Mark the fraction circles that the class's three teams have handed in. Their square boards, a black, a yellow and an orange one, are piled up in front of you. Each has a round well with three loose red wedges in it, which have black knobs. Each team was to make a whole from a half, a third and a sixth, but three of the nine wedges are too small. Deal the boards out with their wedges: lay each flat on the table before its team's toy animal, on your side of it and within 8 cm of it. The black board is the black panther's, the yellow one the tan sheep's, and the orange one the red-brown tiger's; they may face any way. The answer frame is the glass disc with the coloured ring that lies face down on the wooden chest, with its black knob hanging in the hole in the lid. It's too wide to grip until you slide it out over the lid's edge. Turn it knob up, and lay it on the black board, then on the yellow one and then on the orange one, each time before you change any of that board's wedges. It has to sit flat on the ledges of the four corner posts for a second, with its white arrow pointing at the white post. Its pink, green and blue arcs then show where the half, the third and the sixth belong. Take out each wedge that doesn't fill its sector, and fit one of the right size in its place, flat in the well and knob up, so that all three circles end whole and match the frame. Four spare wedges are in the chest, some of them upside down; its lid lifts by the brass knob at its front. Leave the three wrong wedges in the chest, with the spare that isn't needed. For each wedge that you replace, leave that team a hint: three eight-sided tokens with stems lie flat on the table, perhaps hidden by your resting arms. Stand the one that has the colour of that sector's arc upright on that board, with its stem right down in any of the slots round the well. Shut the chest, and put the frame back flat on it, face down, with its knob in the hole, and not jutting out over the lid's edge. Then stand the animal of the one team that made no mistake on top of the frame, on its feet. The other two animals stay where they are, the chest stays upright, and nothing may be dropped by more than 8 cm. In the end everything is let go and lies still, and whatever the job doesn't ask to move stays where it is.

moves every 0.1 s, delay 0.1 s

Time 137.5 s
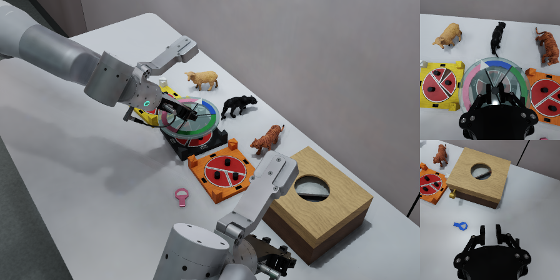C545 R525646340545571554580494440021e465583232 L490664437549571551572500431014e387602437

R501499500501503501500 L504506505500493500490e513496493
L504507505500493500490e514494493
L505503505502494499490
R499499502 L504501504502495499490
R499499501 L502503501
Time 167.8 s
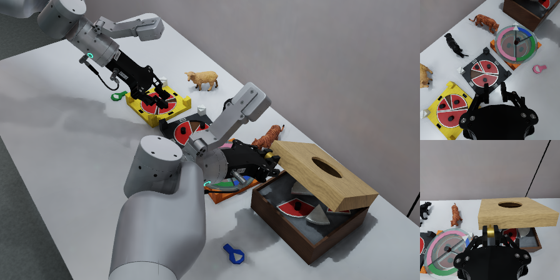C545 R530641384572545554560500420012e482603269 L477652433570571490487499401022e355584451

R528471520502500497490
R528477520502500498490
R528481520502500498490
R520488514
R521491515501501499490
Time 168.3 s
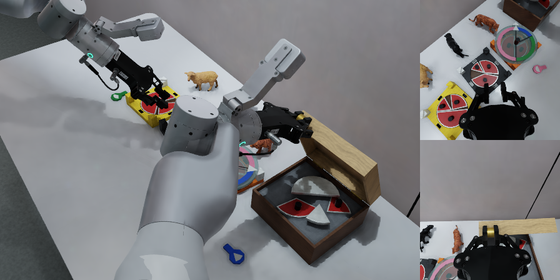C545 R542629394573540555560500420012e484601278 L477652433570571490487499401022e355584451

R526491518501501498490
R522494515
R519497513
R519499513500500499490
R517500512501500498490e498503515
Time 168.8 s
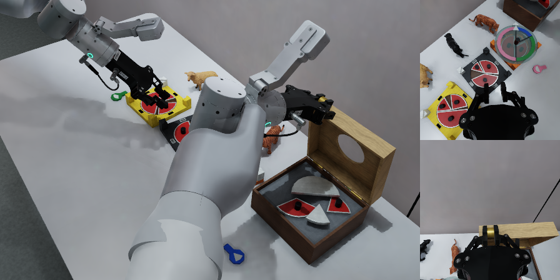C545 R553625401574537555560500420012e485600287 L477652433570571490487499401022e355584451

R514500509e498504512
R509501506
R508501505
R507501504
R507501504
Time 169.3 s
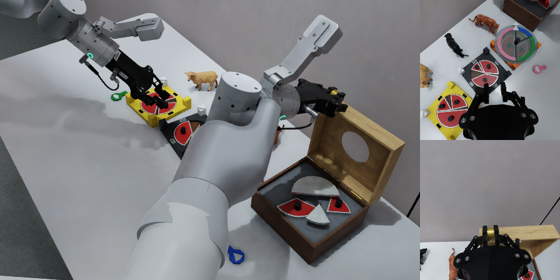C545 R558625406575535556560500420012e485601292 L477652433570571490487499401022e355584451

R506501504
R507501504500500499490
R507501504
R505501503
R502501501
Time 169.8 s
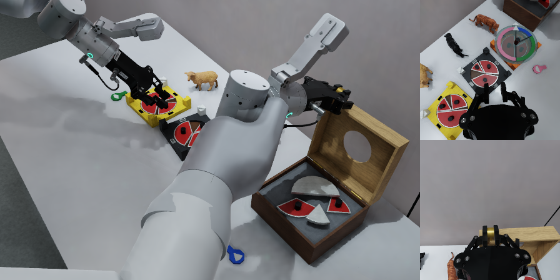C545 R561626408575535556560500420012e484600295 L477652433570571490487499401022e355584451

hold
R500500499500500500518
R500500499500500500518
R500500499500500500516
R501501499500500500505
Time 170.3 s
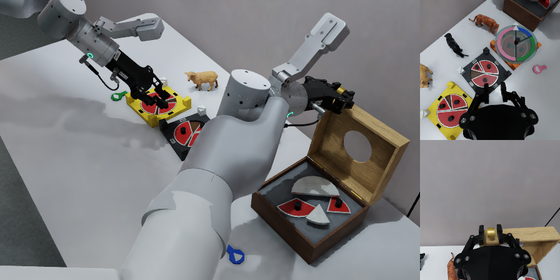C545 R562626408575535556560500420027e484600295 L477652433570571490487499401022e355584451

hold
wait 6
R488495492
R477490483
R480491488
R480499487499499502500
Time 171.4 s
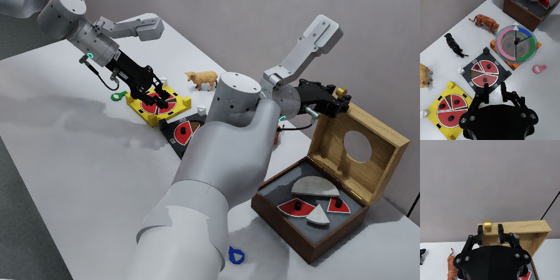C545 R557624403576535556559500420029e485600290 L477652433570571490487499401022e355584451

R477506479497500505500
R474508475496500505500
R478514478496499506500
R482522479495499508500
R486526477494500508500
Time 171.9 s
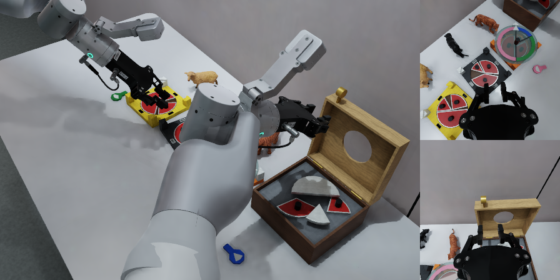C545 R547629393572545553560500420029e485601279 L477652433570571490487499401022e355584451

R491514487496500505500e497507491
R491515487496500505500e496507491
R488520483496500507500
R486527477494499509500
R492516486496500505500
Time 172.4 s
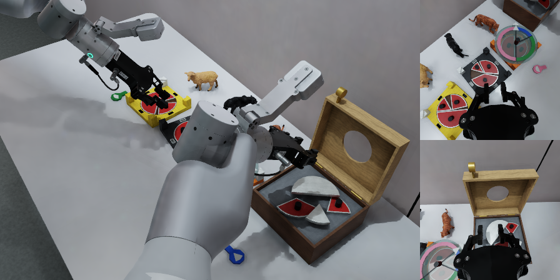C545 R542640383566558549560500420029e483603273 L477652433570571490487499401022e355584451

R492514487496500504500
R489518485496500506500
R490520482495500507500
R491516486496500505500
R495508493498500502500
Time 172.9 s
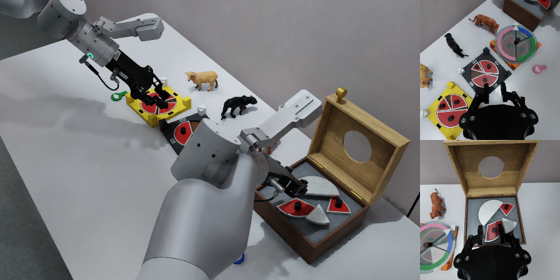C545 R538649375559568544559500420029e482603269 L477652433570571490487499401022e355584451

R495508494498499503500
R494508493498499503500
R495508493498500503500
R495507496
R496506496499500502500
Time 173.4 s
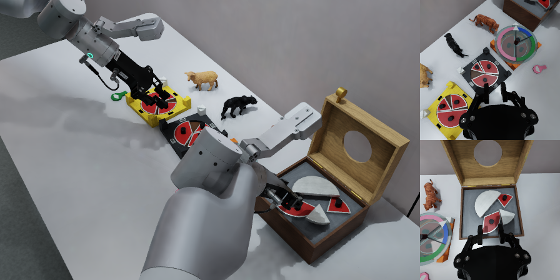C545 R536653372556571542560500420029e482603266 L477652433570571490487499401022e355584451

R496506495498500502500
R496506496
R496505496499499502500
R497504497
R498501499
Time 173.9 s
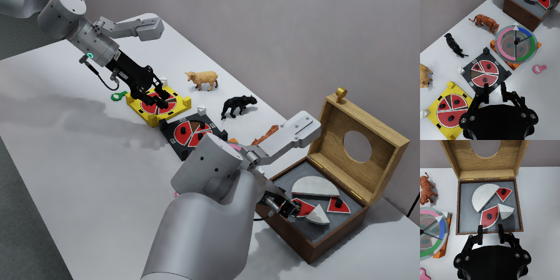C545 R535656369554574540560500420029e481604266 L477652433570571490487499401022e354584451

R498500501
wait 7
R493502514500497499494 L490498507500496500500
R487505527500494499494 L481497514500492500500
R488505522500495500500 L484498511500494500500
R490504521500495500500 L484498510500495500500
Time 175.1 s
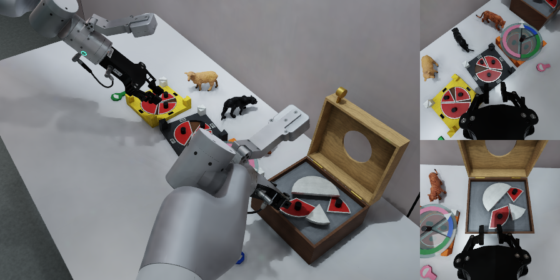C545 R531657375552574543564500423024e482605269 L472652437570571495493499400022e350584451

R489504527500494499500 L480496513500493500500
R483506535501492500500 L476496518500491500500
R491504520501496500500 L486497510500494500500
R492504519500496499500 L489498507500495500500
R489505526500494499500 L488497507500495499500
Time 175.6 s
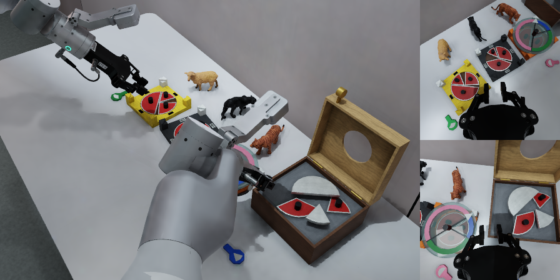C545 R525660387548573548571500429024e482607277 L464650443570571503505500400022e341583451

R482506535501492500500 L484497511500494499500
R491503520500496500500e498507515 L490498507500497500500
R491504520500496499500e497507515 L496499502
R489505526501494499500
R482507534501492500500
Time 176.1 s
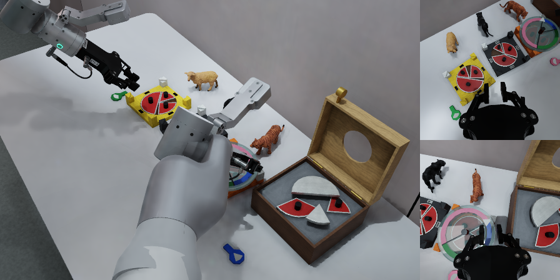C545 R519662400543573554578500437024e482609285 L459650446570571507511500401022e337583450

R492504520500496500500 L501498499
R491503520500496500500 L501498499
R489505526500494499500
R483506534500492499500
R491504520500495499500
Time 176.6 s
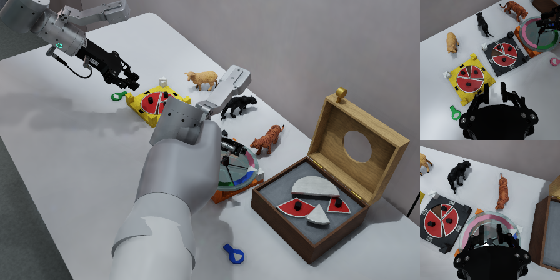C545 R511664413537572559584501446024e481610295 L459650446570571507511500401022e337583450

R492503520500496499500
R490505526500494499500
R483505534501492500500
R493503520500496500500e493504517
R493503520500496499500e492504517
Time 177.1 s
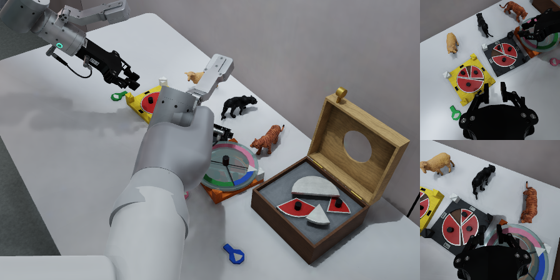C545 R505667426531572563590500456024e478609306 L460650446570571507510500401022e337583450

R490505524501495500500
R487505525501495500500
R493503520500496499500
R496502511
R497501509500498499500
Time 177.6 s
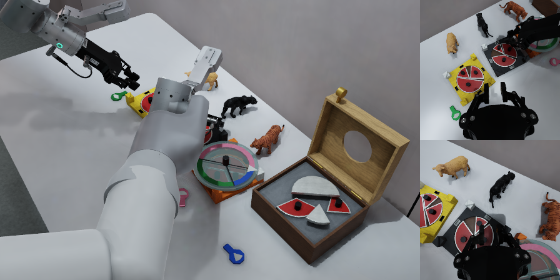C545 R500669436526571565593501463024e475610314 L460650446570571507510500401022e337583450

R497501510
R496501511500498499500
R497501509501498499500
R499501507501498500500
R498501507
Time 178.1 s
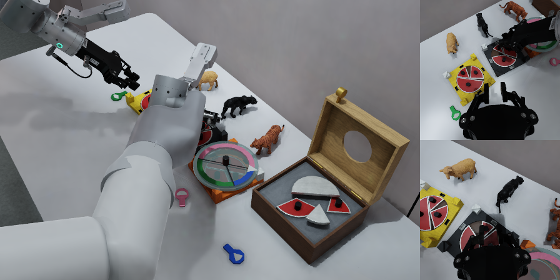C545 R498670440524571566594500466024e473609318 L460650446570571507510500401022e337583450

R499500508500499499500
R498500508
R499499505
R500499502
hold
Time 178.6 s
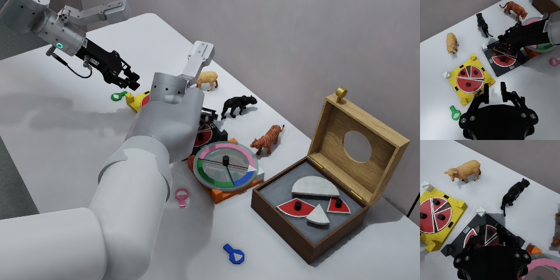C545 R496670443523571567595500467024e471609321 L460650446570571507510500401022e337583450

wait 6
R501506500
R501511501
R499514500499499500500
R498512500
R499508500
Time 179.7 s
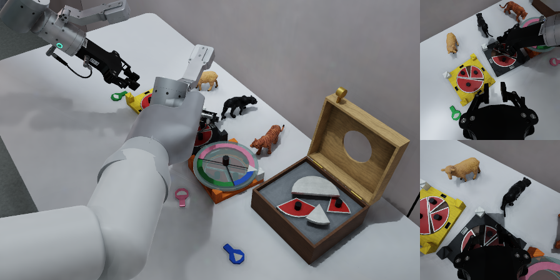C545 R497673444523571567595499468024e470609322 L460650446570571507510500401022e337583450

R499507499
R499508499
R499510499
R499509500
R499506500
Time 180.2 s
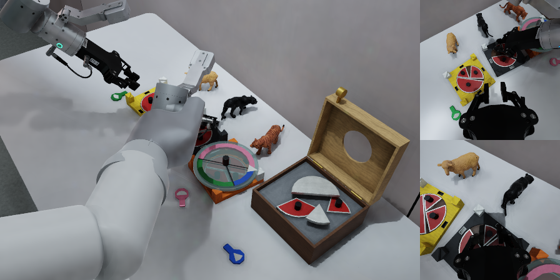C545 R497676444523571567595499468024e469610323 L460650446570571507510500401022e337583450

R498503500
R498501499
R498501499
R499501499500500501476
R500502499500500501476
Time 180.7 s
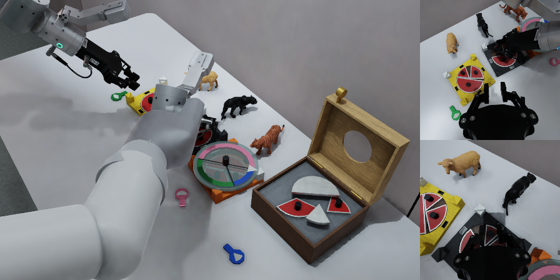C545 R497677444523571567595499468019e469610323 L460650446570571507510500401022e337583450

R501501499500500501486
R501501499500500500489
R501501499500500500489
R501501499500500500489
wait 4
R500498500
R500495500
R500491501
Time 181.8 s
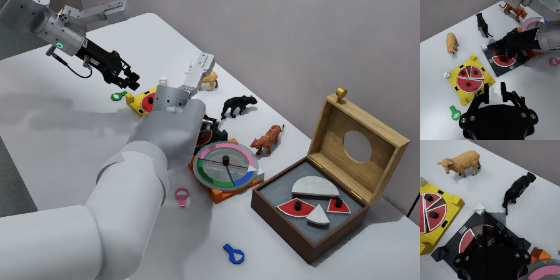C545 R497677444523571567595500468012e469610323 L460650446570571507510500401022e337583450

R501486503
R501471502
R500458500
R507449490502504500490
R513449481502508500490
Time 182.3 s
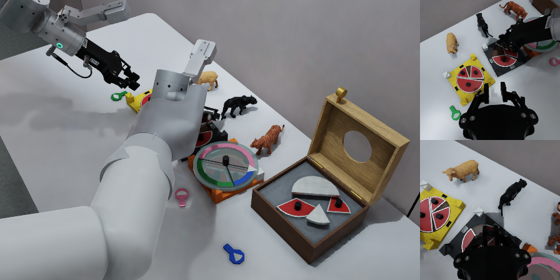C545 R498667441524572565594499467012e473608320 L460650446570571507510500401022e337583450

R518466475502510500490
R516481475502509500490
R516492471500509500490
R509494483500506500490
R509495484501506500490e500510487
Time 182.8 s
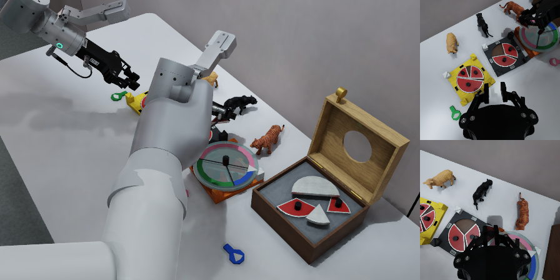C545 R507656428535571561587499451012e478608308 L460650446570571507510500401022e337583450

R513496477501508500490
R520497470501510500490
R511496483501506501490
R510496483501507500490
R515496476501509500490
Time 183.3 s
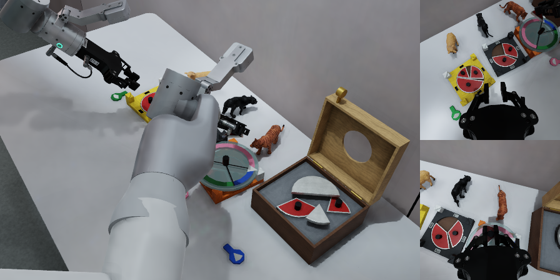C545 R515656416543571555580499440012e479612300 L460650446570571507510500401022e337583450

R519498470501510500490
R512497482501506500490
R511496483501506500490
R515496477501509500490
R520497470501511500490e497509484
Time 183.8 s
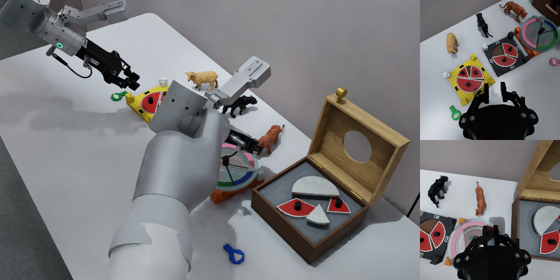C545 R523656404551571548570499429012e479614293 L460650446570571507510500401022e337583450

R511497483501506500490e496508491
R511500483501506500490
R515502478501508500490
R518505474501509500490
R511502483501506500490
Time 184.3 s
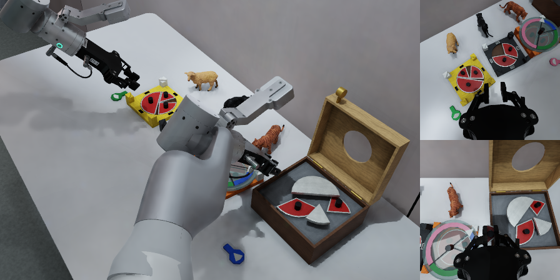C545 R531657391558571541559499419012e478617287 L460650446570571507510500401022e337583450

R506506491501504500490
R504510496
R503512495500502500490
R503510495
R502507498501502500490
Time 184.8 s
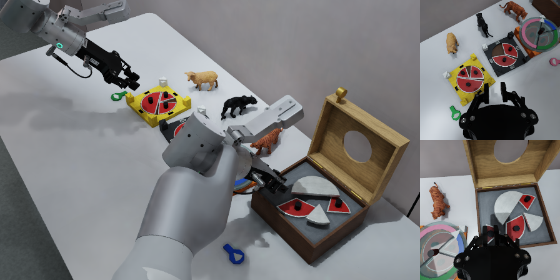C545 R534662386560571537554499416012e477618284 L460650446570571507510500401022e337583450

R502504499
R500504500
R500504501
R499505501
R500504502
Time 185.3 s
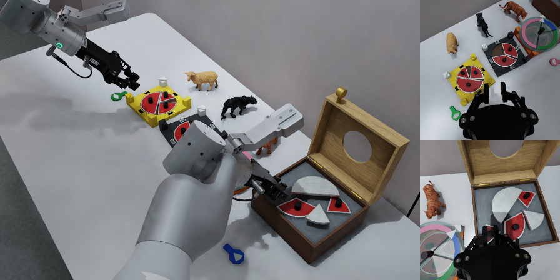C545 R534665385560571537552499415012e476619283 L460650446570571507510500401022e337583450

R501504503
R500502503
R499500503
R498500503500499500514
R498499503500499500513
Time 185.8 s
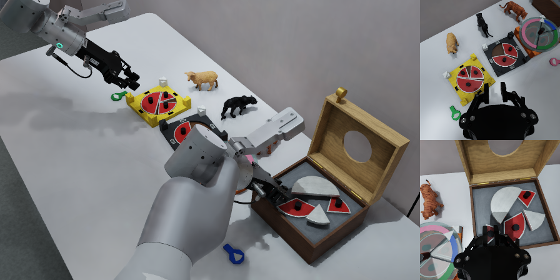C545 R535666385561570537552499415012e476620283 L460650446570571507510500401022e337583450

R498499503500500500510
R499498503
R499498503
hold
hold
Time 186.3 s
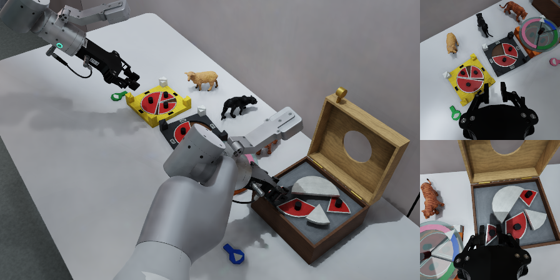C545 R534667386561571537552499415023e476620284 L460650446570571507510500401022e337583450

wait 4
R501493500
R502485501
R508481495501505497500
R513482488502510493500
R515490485503513491500
R515496485503514491500
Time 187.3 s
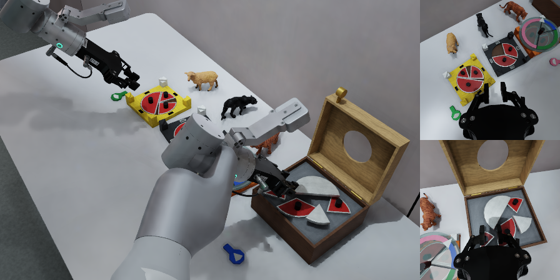C545 R539659382569566531543498410023e476620285 L460650446570571507510500401022e337583450

R515500485503514491533
R515502484502514491533
R508504490501509495523
R507504492501507496506
R510501490501509494500
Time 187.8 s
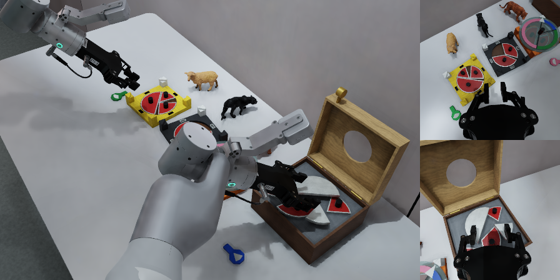C545 R546658376583554517522498402055e474623287 L460650446570571507510500401022e337583450

R509503489501509495500e491511509
R504503495500505497500e492510506
R504504494500504498500
R506501494501505497500
R506502494501505497500
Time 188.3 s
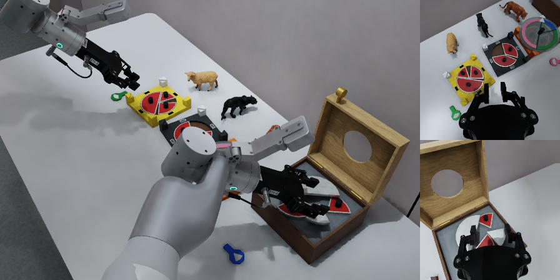C545 R550658372588547508510499400055e471626290 L460650446570571507510500401022e337583450

R504502495500504498500
R505502494500505497500e492508506
R505501495501505497500e491509507
R502504496501503499500
R501502497
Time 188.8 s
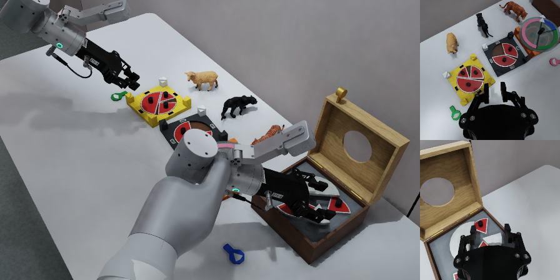C545 R553658370591542502502500400055e469628293 L460650446570571507510500401022e337583450

hold
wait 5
R500506500
R499511500
R498514501
R499511502
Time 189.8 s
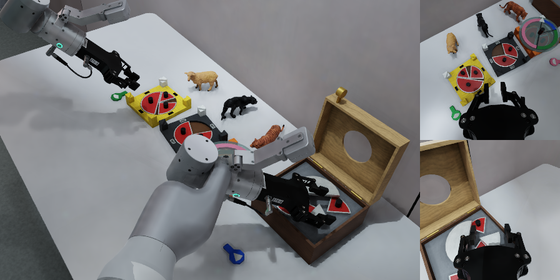C545 R553660369591542501501500400055e468629293 L460650446570571507510500401022e337583450

R499507501e492508505
R499506501e490509505
R498509500
R500509500
R500507501
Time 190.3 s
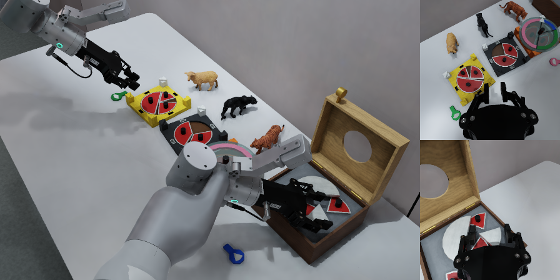C545 R553664369591542501501500400055e465632294 L460650446570571507510500401022e337583450

R500504501
R499501501e496503503
Re496503503
R499501501
R500500502500500501460
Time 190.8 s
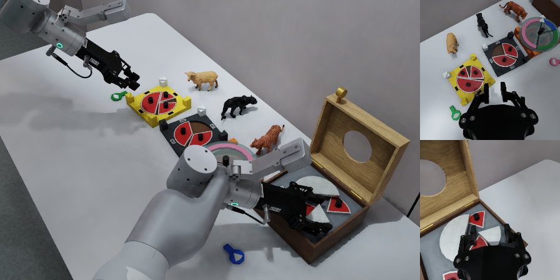C545 R553666369591542500501500400055e464633295 L460650446570571507510500401022e337583450

R500499502500500501460
R500499501500500500460
R500500500500500500460
R500500500500500500460
R500500500500500500460
